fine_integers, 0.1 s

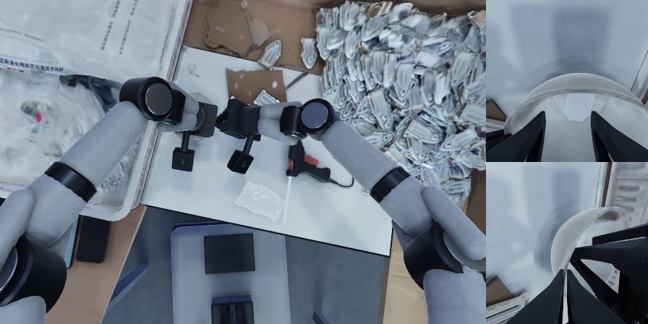R 484 14 59, 16 68 -71, 16 69 70, 3. L 491 66 46, 12 -2 -99, 22 98 1, 39. Camera 322 9 769, 10 -6 -99, -6 -100 6
48408,1422,5930,3149,28109,11526,266,49121,6582,4559,3357,30036,-98,3945

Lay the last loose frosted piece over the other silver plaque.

48408,1422,5931,3149,28109,11526,111,49763,7197,3407,3357,29977,148,3954
